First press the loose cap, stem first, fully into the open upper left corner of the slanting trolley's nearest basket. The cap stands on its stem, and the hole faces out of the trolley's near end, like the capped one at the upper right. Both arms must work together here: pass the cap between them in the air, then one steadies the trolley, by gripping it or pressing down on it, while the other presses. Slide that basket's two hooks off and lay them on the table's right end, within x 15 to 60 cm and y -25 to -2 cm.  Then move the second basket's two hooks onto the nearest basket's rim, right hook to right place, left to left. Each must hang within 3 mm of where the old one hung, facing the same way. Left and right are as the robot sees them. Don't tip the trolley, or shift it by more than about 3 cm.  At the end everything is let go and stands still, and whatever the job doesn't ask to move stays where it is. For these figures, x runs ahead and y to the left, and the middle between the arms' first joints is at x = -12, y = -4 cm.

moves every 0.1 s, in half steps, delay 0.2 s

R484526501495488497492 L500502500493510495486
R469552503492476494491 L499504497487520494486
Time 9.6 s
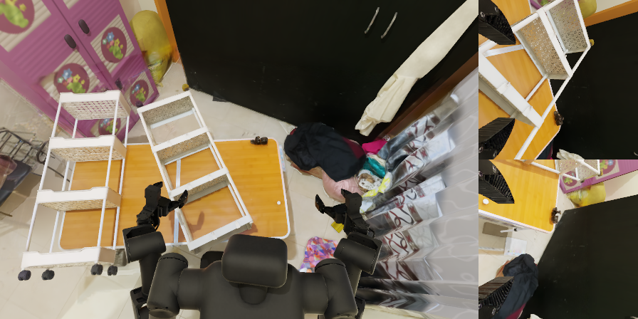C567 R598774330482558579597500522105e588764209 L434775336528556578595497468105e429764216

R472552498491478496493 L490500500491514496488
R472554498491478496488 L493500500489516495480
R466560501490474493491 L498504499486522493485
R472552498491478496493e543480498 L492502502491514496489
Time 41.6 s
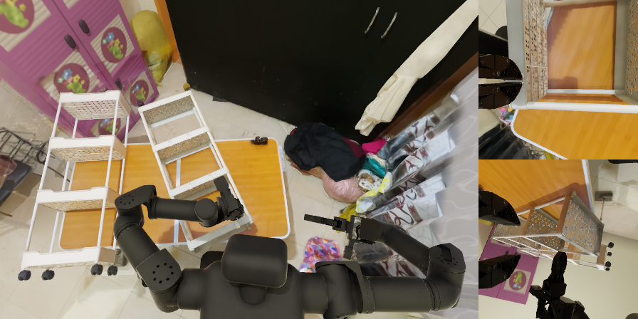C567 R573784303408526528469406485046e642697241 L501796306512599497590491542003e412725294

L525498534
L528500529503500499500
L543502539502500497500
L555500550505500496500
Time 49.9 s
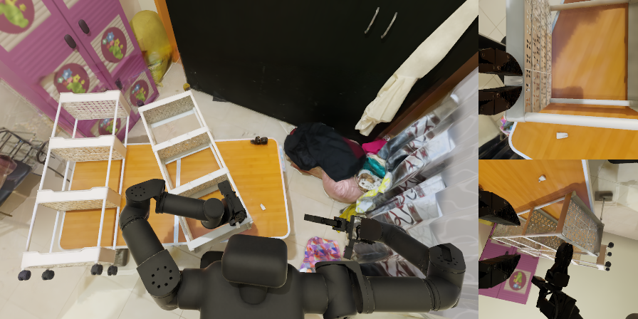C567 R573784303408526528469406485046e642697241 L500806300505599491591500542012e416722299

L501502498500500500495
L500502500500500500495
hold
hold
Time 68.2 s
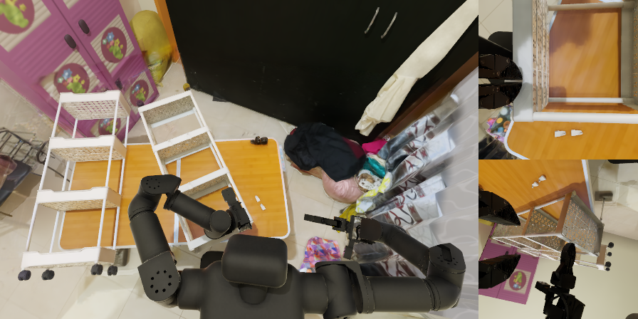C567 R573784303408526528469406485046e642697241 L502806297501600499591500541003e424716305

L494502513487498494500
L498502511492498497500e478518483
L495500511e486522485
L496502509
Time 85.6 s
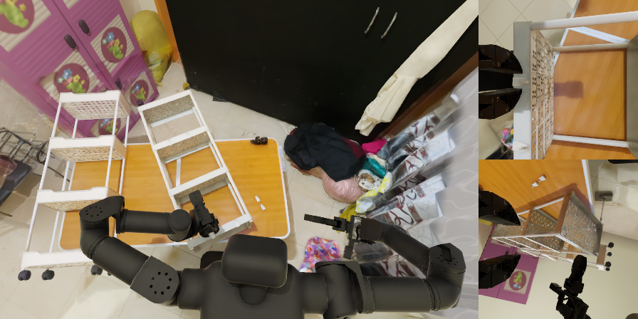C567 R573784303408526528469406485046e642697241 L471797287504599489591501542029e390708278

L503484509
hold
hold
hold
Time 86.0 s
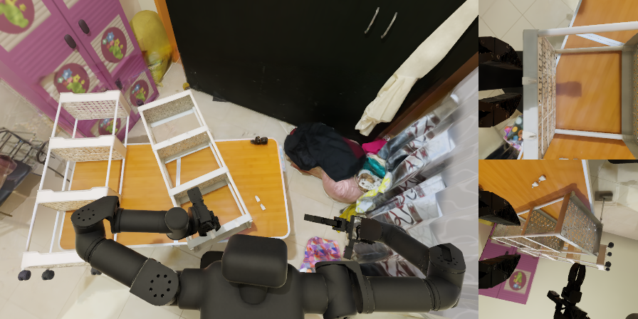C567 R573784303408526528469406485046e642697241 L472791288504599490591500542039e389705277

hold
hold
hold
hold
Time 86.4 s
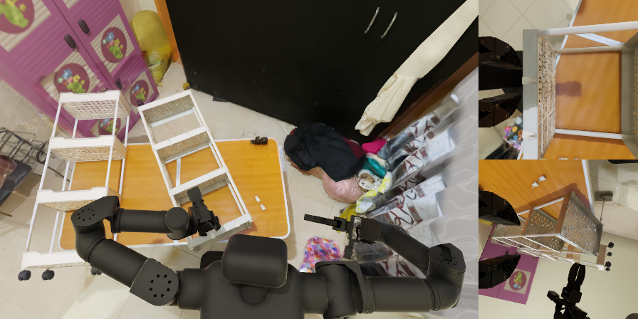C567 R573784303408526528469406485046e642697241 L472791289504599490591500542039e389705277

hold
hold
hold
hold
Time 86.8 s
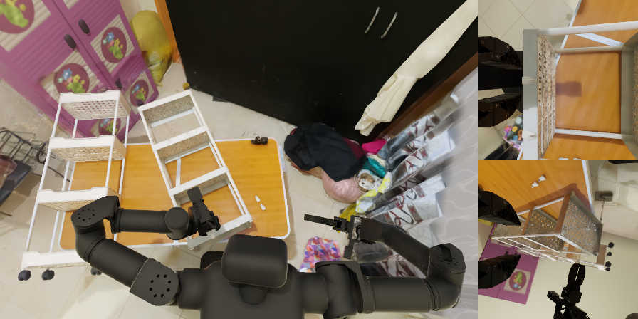C567 R573784303408526528469406485046e642697241 L472791289504599490591500542039e389705277

hold
hold
hold
hold
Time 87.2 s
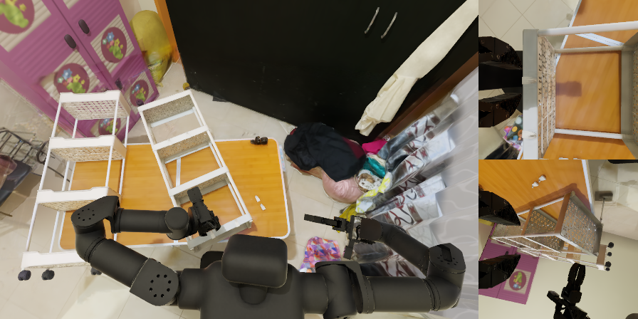C567 R573784303408526528469406485046e642697241 L472791289504599490591500542039e389705277

done
